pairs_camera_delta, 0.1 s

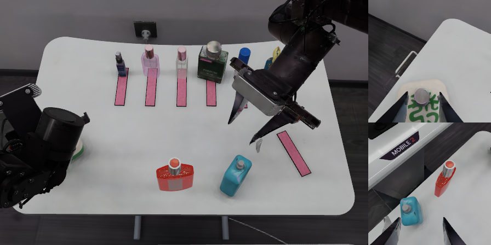R 103 8 566, -54 77 35, -70 -64 33, 47. L -277 0 650, -39 -40 83, 87 -44 21, 34. Camera 691, 1 -45 -89

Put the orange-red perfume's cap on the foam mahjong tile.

R: position x=-39 y=+1 z=-7 rotation rx=+1.5 ry=-2.3 rz=-1.6 grip=-1 | L: position x=+13 y=+4 z=-13 rotation rx=-4.3 ry=+5.9 rz=+7.0 grip=+2
